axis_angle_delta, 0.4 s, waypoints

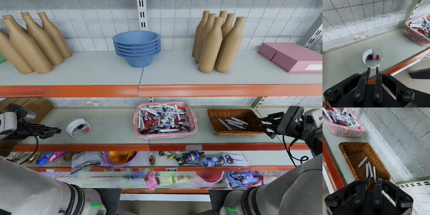R 359 -509 127, 74 30 -60, 65 -54 53, 23. L 295 533 128, 54 -25 -80, -43 -90 0, 24. Camera -28 0 622, 70 1 -71, 1 -100 -1

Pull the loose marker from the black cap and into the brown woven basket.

done
